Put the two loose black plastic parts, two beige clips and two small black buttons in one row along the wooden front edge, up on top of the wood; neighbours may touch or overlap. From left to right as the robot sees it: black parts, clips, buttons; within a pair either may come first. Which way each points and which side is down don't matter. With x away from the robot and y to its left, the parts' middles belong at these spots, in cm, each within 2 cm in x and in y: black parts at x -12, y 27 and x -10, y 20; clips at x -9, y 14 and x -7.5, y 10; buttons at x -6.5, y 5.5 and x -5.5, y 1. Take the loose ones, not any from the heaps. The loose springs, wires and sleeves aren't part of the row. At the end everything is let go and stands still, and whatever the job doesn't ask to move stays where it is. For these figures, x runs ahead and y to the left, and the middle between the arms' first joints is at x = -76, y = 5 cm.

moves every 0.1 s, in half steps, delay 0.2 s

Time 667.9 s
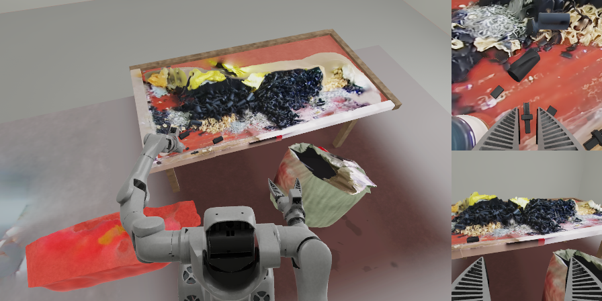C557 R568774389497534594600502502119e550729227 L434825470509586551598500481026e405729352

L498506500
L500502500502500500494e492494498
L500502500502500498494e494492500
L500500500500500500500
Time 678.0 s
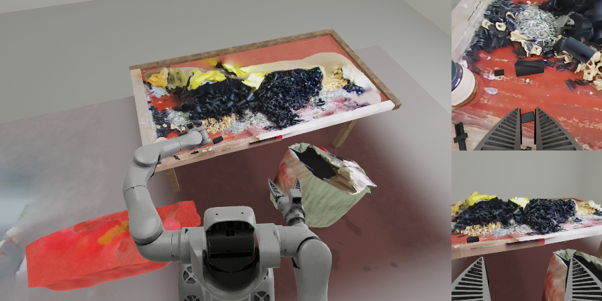C557 R568774389497534594600502502119e550729227 L449816469473585545586501551020e430699373

hold
L522498503500506500490
L544496504500510500490
L580496506500516500490
L606496509500520500490
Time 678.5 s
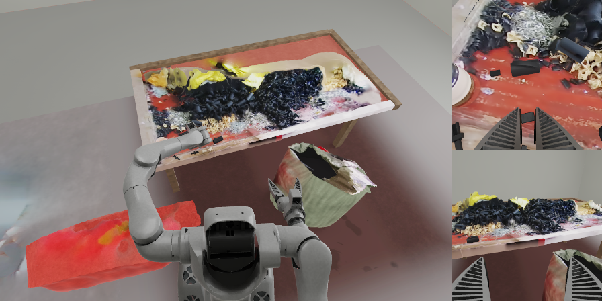C557 R568774389497534594600502502119e550729227 L454816470475585546588501548020e433698374

L626498510500524500490e578494508
L632502509500526500490e586498504
L636500511502526500490
L634506509502526500490
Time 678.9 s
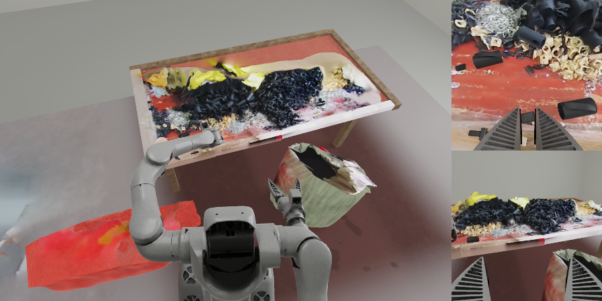C557 R568774389497534594600502502119e550729227 L476816471482585549594500534020e444699375

L604514503500526500490
L578516500500524502490
L546516500500518502490
L532514500500514500490
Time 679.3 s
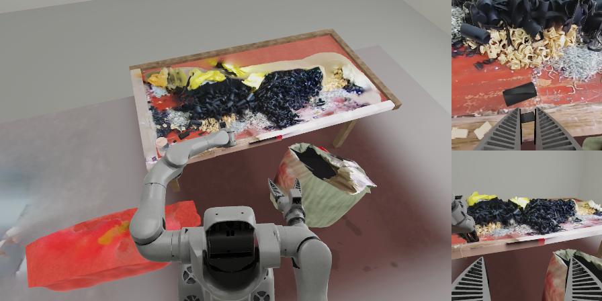C557 R568774389497534594600502502119e550729227 L497817473491585552599500517020e458700373

L514512501500508502490
L506510500
L502508500
L500506500
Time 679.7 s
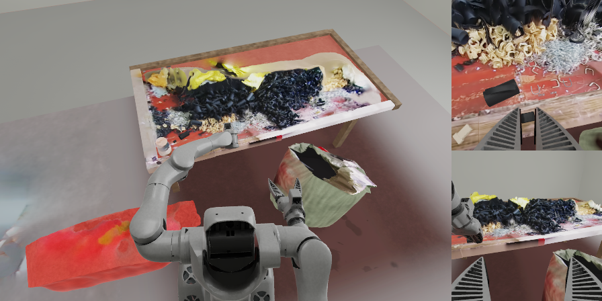C557 R568774389497534594600502502119e550729227 L502819473494585552599500511020e462702372

L498504500
L496502500
L496502500500500500514
L496502500500500500514
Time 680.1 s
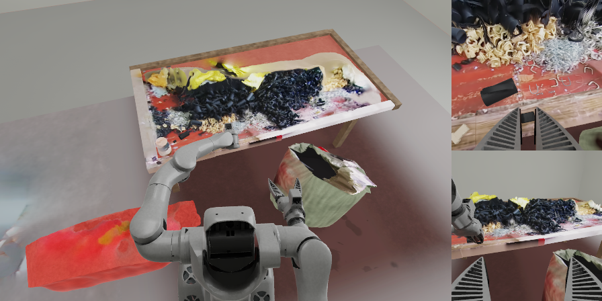C557 R568774389497534594600502502119e550729227 L503820473494585552599500511020e464702372

L498502500500500500511
Le508496498
Le508496498
L504492504
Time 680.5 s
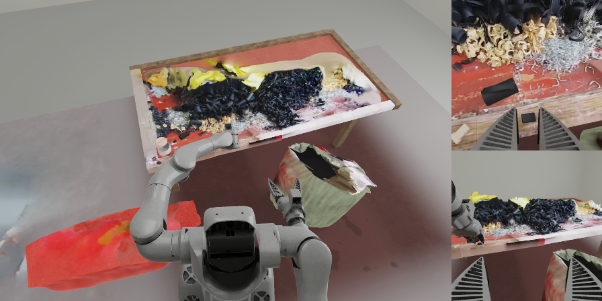C557 R568774389497534594600502502119e550729227 L502821473494585552599500511032e464702372

hold
L496502500
hold
hold
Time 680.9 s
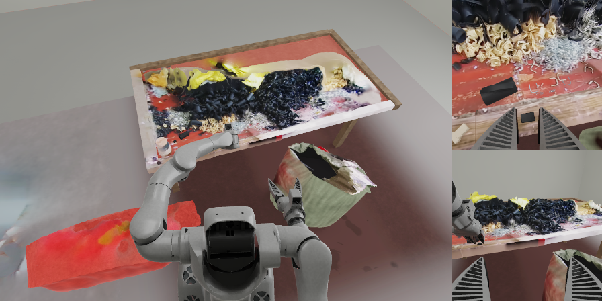C557 R568774389497534594600502502119e550729227 L502820473494585552599500510032e464702372

hold
hold
L488482501
L478466503
